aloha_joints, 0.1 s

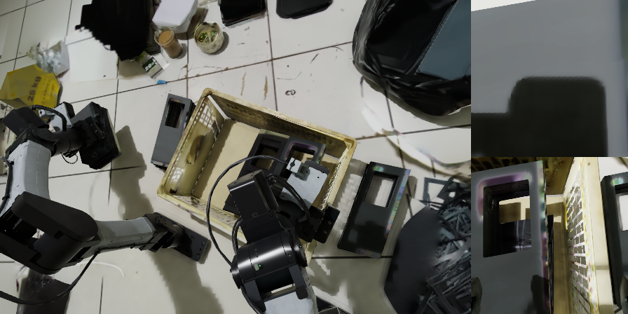R joints 45 72 67 -64 22 45, 236 -83 202, 50 -3 -86, -7 -100 0, 97. L joints 65 87 66 -40 9 15, 177 561 150, 33 38 -86, 75 -66 0, 80. Camera 198 -131 756, 11 36 -93, 39 -87 -29
[1.142, 1.522, 1.158, -0.696, 0.150, 0.259, 0.81, 0.782, 1.259, 1.172, -1.116, 0.385, 0.779, 0.99]

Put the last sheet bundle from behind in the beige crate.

[1.112, 1.448, 1.286, -0.822, 0.128, 0.233, 0.39, 0.683, 1.208, 1.112, -1.114, 0.316, 0.644, 1.00]
